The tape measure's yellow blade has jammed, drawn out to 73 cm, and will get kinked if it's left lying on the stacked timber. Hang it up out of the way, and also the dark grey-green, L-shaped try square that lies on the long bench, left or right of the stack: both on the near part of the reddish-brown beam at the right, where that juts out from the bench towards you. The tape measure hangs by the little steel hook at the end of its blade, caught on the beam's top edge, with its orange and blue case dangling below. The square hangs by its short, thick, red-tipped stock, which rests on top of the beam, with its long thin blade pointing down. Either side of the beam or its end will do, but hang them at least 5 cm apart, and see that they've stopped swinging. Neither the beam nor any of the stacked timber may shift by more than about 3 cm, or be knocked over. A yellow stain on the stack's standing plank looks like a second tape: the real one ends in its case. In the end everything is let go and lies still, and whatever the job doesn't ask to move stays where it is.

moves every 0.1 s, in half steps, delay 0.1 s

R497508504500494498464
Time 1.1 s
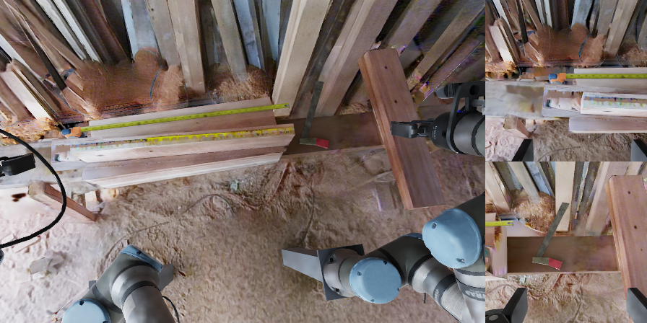C575 R609659312498589546599498510088 L388659285495589545599498515088

R497514508499490494464
R493534517498474486466
R490548523497464479483
R484570534497446469500
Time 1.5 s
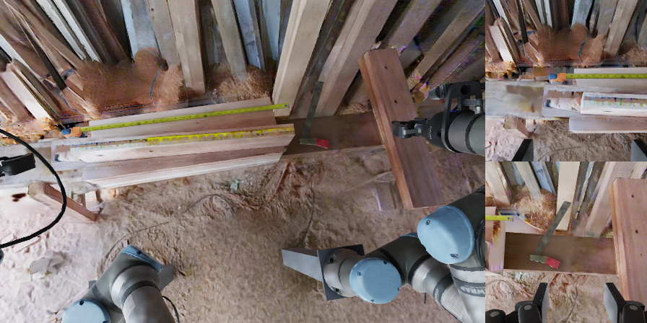C575 R608664314498589545597490523052 L388659285495589545599498515088

R479582539496440465500
R476592545495432461500
R478594545495430461500
R478594545495428459500
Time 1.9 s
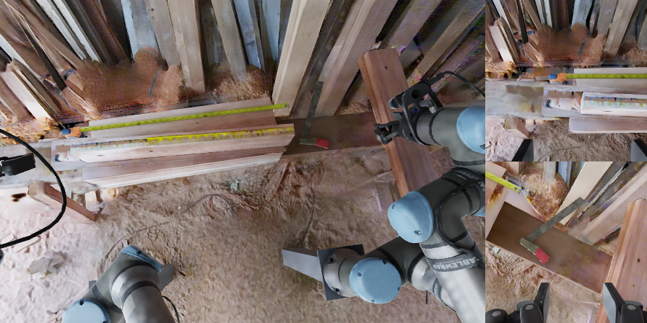C575 R604680322501591542575471560052 L388659285495589545599498515088

R478594545495428459500
R478594545495430459500
R478594545495430459500
R478594545495430459500
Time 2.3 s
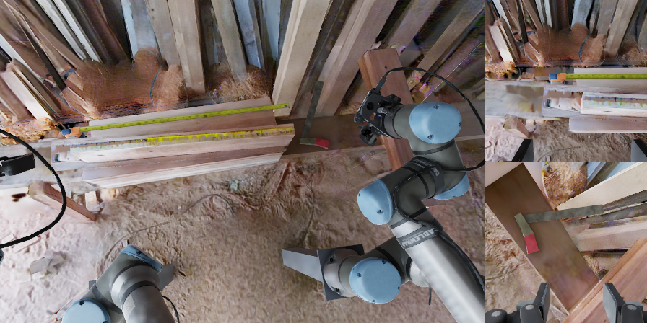C575 R601695329506591541538460583052 L388659285495589545599498515088

R478594545495428459500
R478594545495428461500
R478594545495428461500
R478594545495430461500
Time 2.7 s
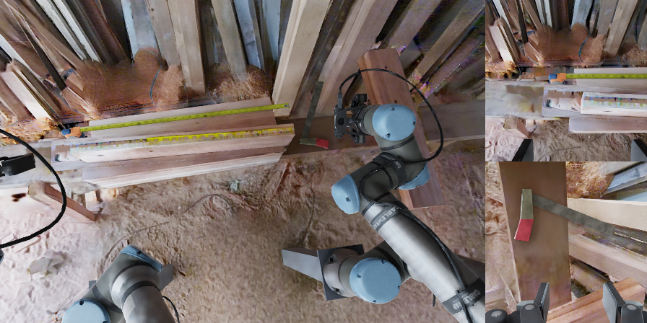C575 R597712337510590542487459590052 L388659285495589545599498515088

R478594545497430459500
R478594545497430459500
R478594545495428459500
R478594543495430459500
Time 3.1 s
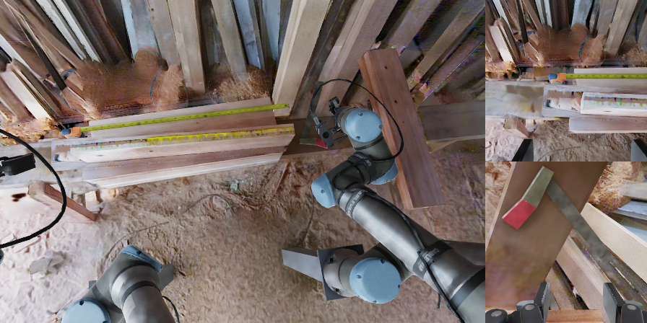C575 R593728346514588545440471574052 L388659285495589545599498515088

R478592543495430461500
R481580537496442467500
R484566532495450471500
R490542523497468481500
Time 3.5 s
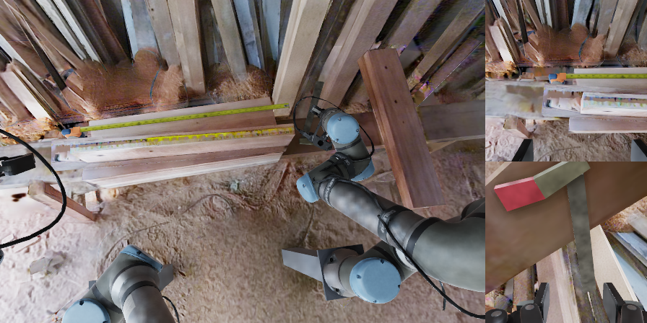C575 R589744353515586548410491543052 L388659285495589545599498515088

R491528515498478486500
R497512508501490494500
R497506504
hold
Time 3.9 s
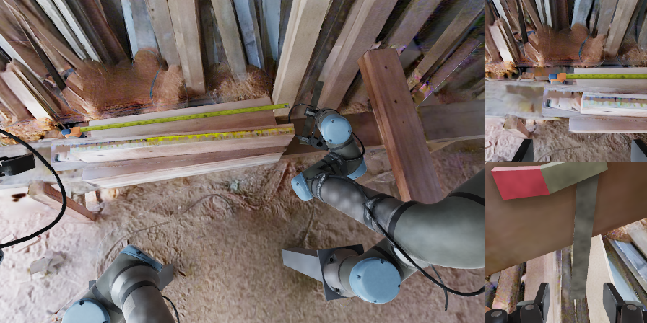C575 R588749355515585550405499531052 L388659285495589545599498515088

hold
hold
R501512506
R502522514
R502550537500500502500
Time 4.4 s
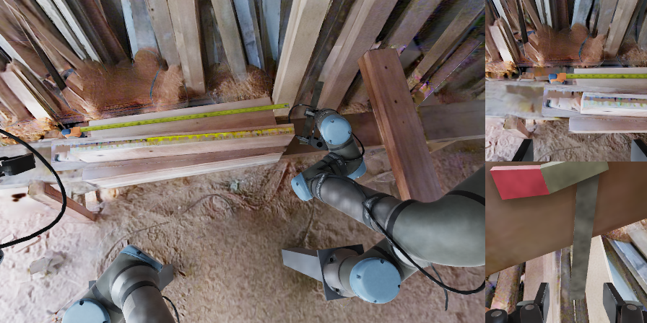C575 R588750356515585550405499531052 L388659285495589545599498515088

R503568553
R505588566502502502500
R505590566
R507580556
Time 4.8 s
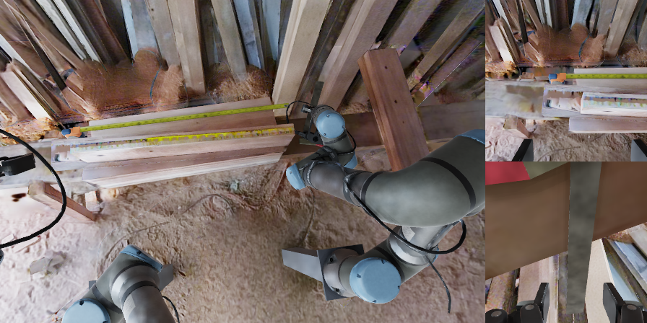C575 R589763365515585550405498531052 L388659285495589545599498515088

R506566546
R507546532
R504536523
R502516511500500502460
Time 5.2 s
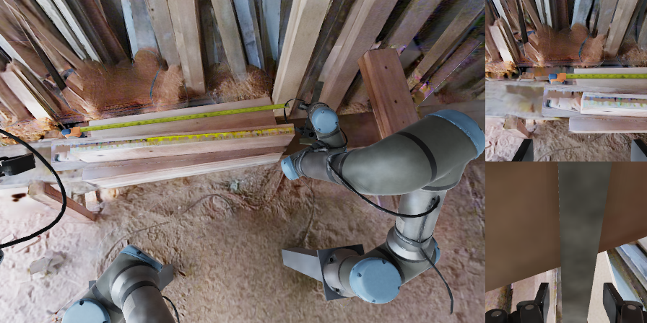C575 R590774373515585550405498532052 L388659285495589545599498515088

R501506506500500502460
R500498502502500500460
R500498502502498500467
R500498500502498500471
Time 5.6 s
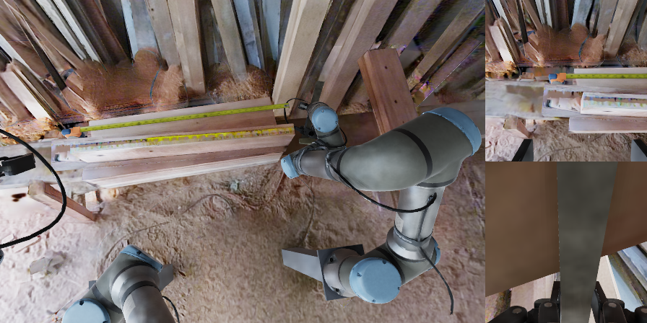C575 R590776374514585550405497532029 L388659285495589545599498515088

R500500500500500500471
R500500500500500500471
R500500500
hold
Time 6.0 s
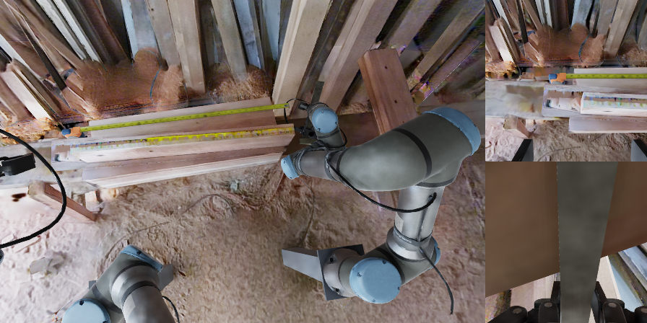C575 R590776374514585550405497531029 L388659285495589545599498515088

hold
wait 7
R506488499500502500490
R511476496
R527442486500508500490
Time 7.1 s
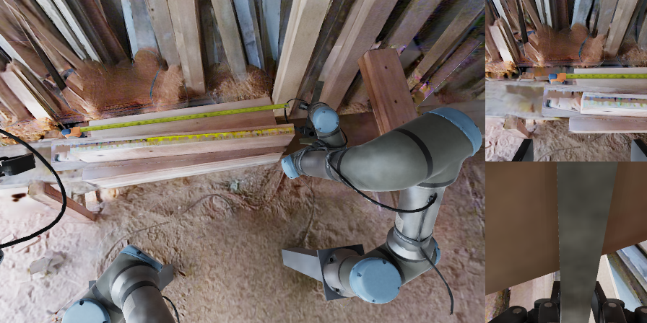C575 R591774374514585551405497532029 L388659285495589545599498515088

R536420480500510498490
R556396469500522500490
R567394463498528502490
R586404450495546507490
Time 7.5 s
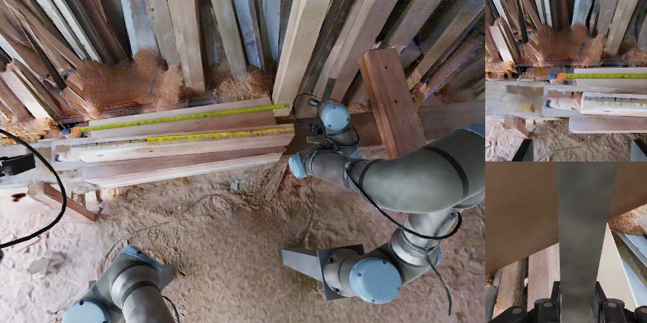C575 R598760370518585549408497540029 L388659285495589545599498515088

R593418443492556509490
R600430438492566511490
R600430438490566510490
R600430440492566511490
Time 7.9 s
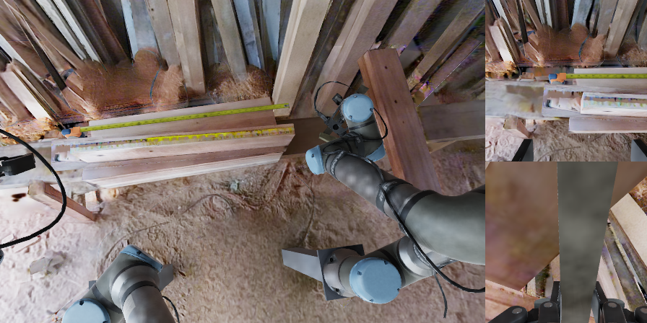C575 R615746359529589536428495569029 L388659285495589545599498515088

R598430440492566511490
R598432438492566511490
R598432438490566510490
R601440434492564511490
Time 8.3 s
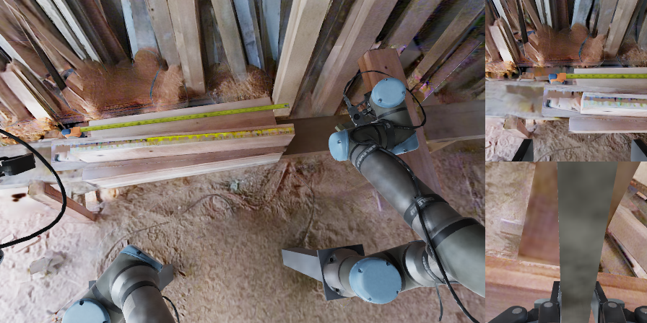C575 R633733348534592517463496593029 L388659285495589545599498515088

R601446432496564511490
R602462424500562514490
R603470420502562514490
R606486413503558517490
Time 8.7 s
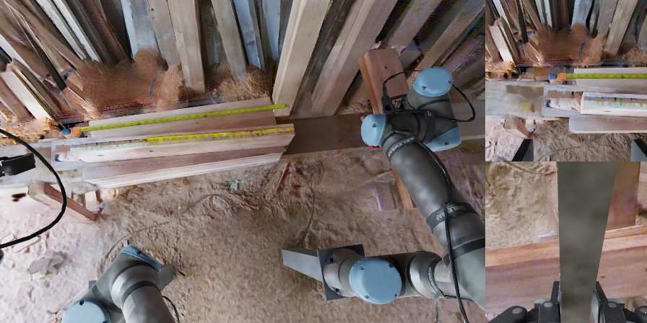C575 R652725334530595501503498600029 L388659285495589545599498515088

R609492409505558517490
R610502405509556518490
R610508403509556516490
R610510401511556516490
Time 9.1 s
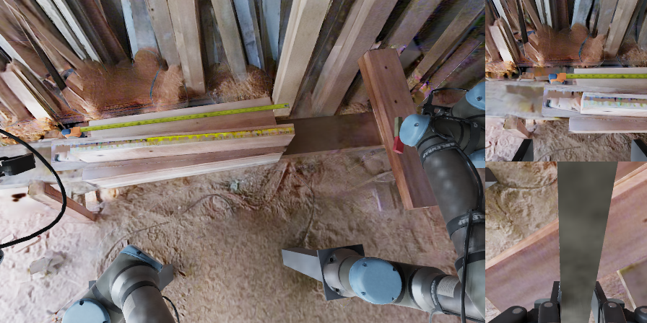C575 R672723318519598496539496592029 L388659285495589545599498515088

R612510401511556518490
R610512401511556518490
R612512403509554518490
R612510405509556516490
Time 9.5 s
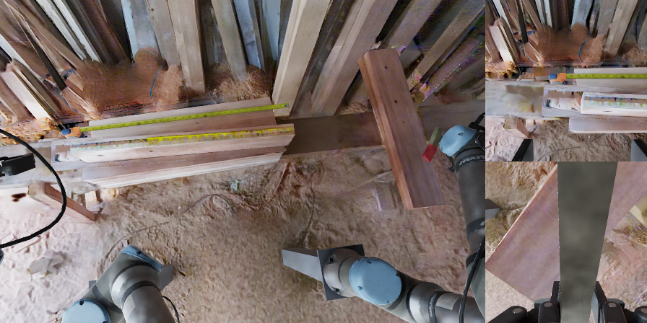C575 R692725300507600498569496572029 L388659285495589545599498515088

R612510405509556518490
R608512405511556518490
R605516406513554518490
R587528417517550519490
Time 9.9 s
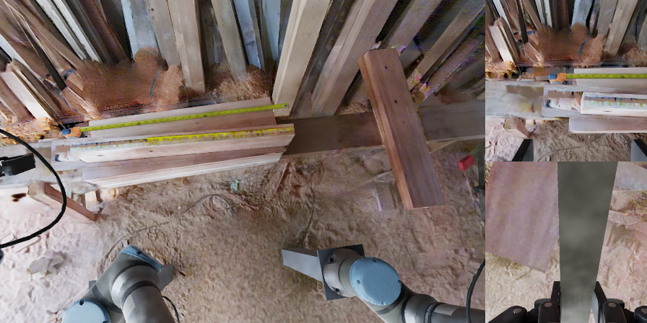C575 R712727282496600504590502543029 L388659285495589545599498515088

R571540427523546518490
R542560444531540520490
R524574453537536519490
R488600474547528520490
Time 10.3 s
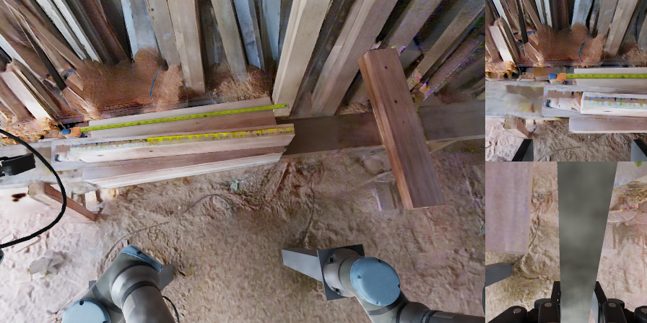C575 R724735270488597522598508517029 L388659285495589545599498515088

R468614484554524519490
R446628495560518518490
R441630498560518518490
R435630501556514516490
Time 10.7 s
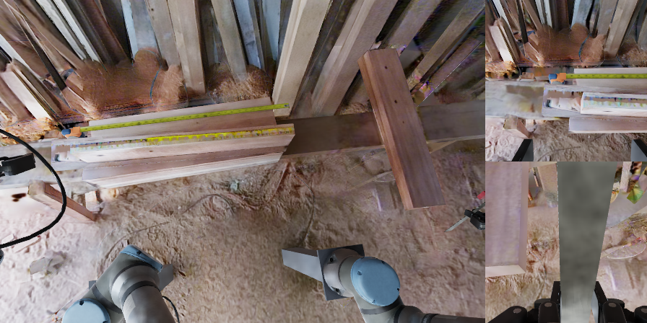C575 R717759267483578560598517506029 L388659285495589545599498515088

R434626505552514515490
R437608512541510511490
R438592516531506509490
R455560515517502505490
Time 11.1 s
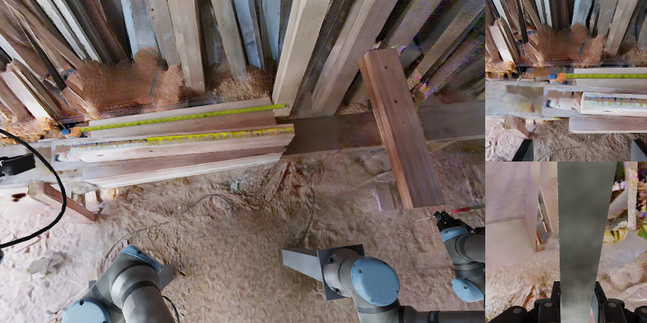C575 R707777268483559579597522505029 L388659285495589545599498515088

R468542509510500504490
R487518504
R491508503
hold
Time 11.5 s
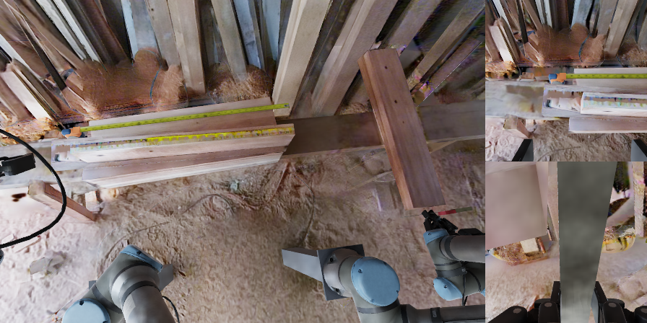C575 R702784270482554582597523506029 L388659285495589545599498515088

hold
hold
hold
R496506513
R489510527
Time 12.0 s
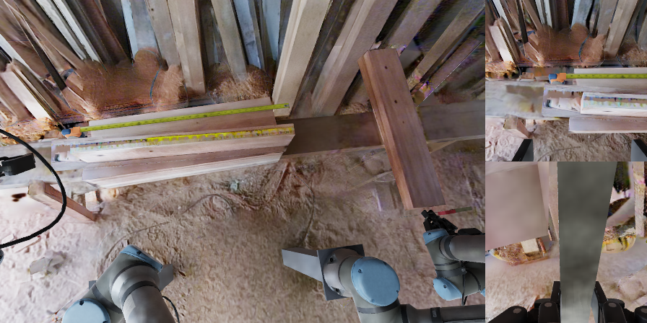C575 R702784270482554582597524506029 L388659285495589545599498515088

R482518546
R478520555
R479524549
R484520536
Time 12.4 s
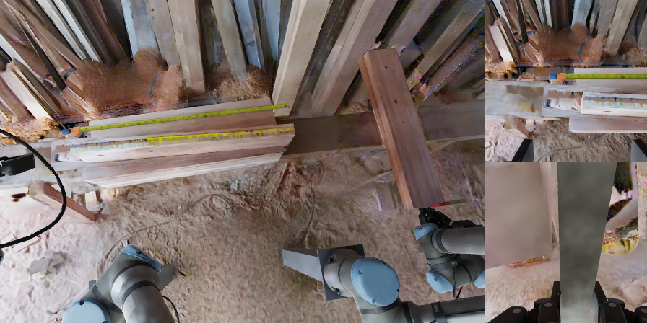C575 R699787278482553583597524506029 L388659285495589545599498515088

R489518516
R492516509
R496510501
R498506500
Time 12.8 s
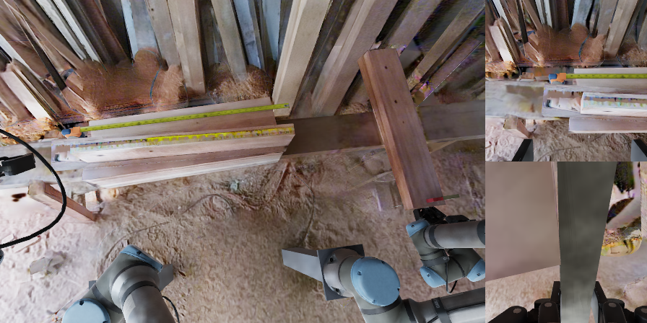C575 R697790281482554583597524506029 L388659285495589545599498515088

hold
hold
R500502500498502502521
R500502500498502502521
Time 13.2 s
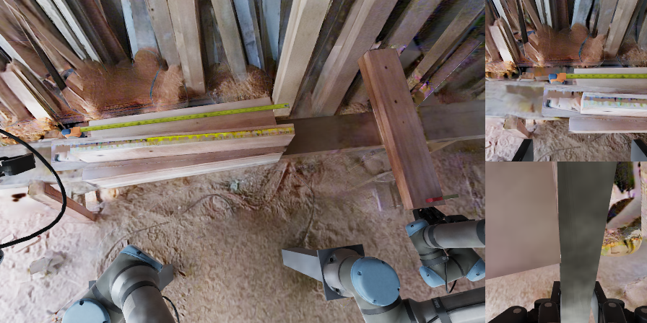C575 R697790282482554582597524506029 L388659285495589545599498515088

R500500500498500500521
R500498500500500498513
hold
hold
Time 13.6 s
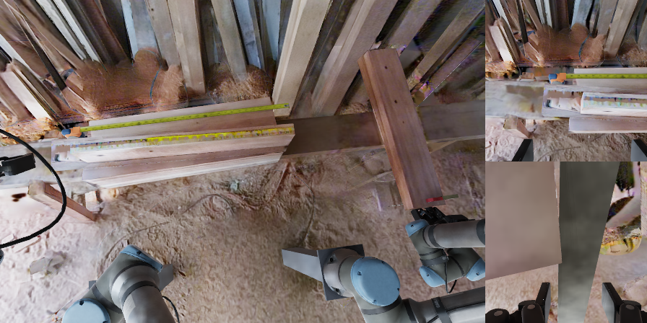C575 R697790282483554582597523505050 L388659285495589545599498515088

hold
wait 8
R502494488
R506488479
R512466451
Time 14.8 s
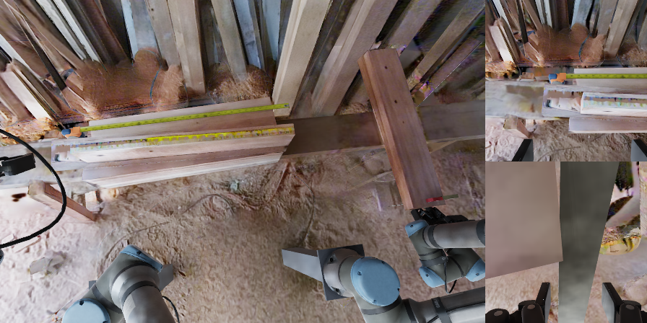C575 R697790280483554582597524505050 L388659285495589545599498515088

R517450434
R521432424
R522430429
R519442448
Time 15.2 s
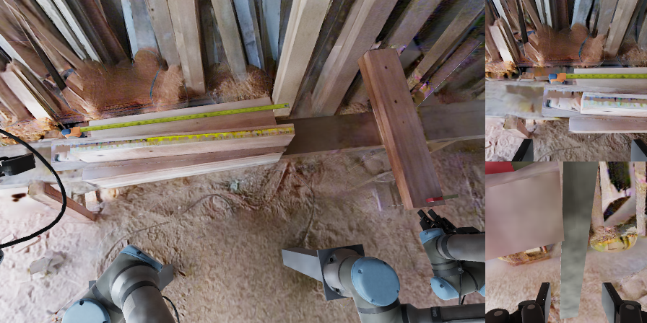C575 R700781269482554582597524505050 L388659285495589545599498515088

R512460466
R506482487
R503490494
hold
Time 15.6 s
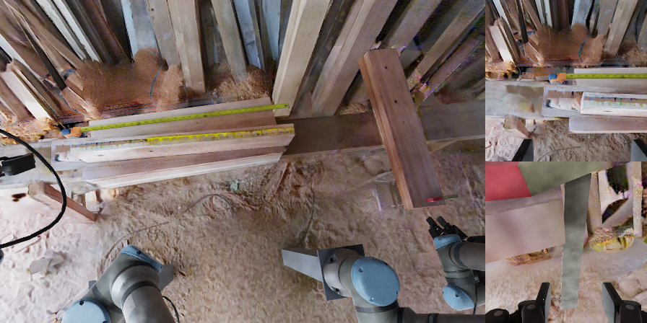C575 R701775263483554582597524505050 L388659285495589545599498515088

hold
R502496500
R502496500
hold
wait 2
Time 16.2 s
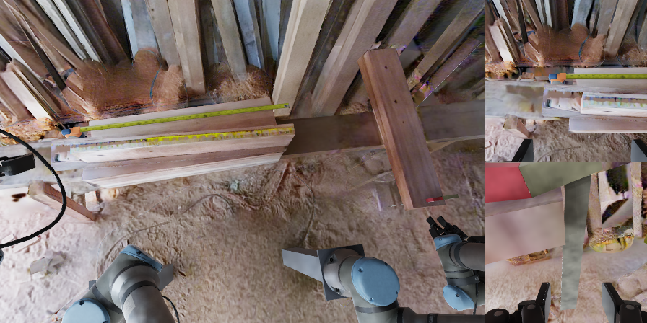C575 R701775263483554582597524505050 L388659285495589545599498515088

R500486500 L495506505502504498469
R502474498498502500500 L490514510505508497469
R502438498496508497500 L473532526509520493469
R501416496495514495500 L463546536512530492485
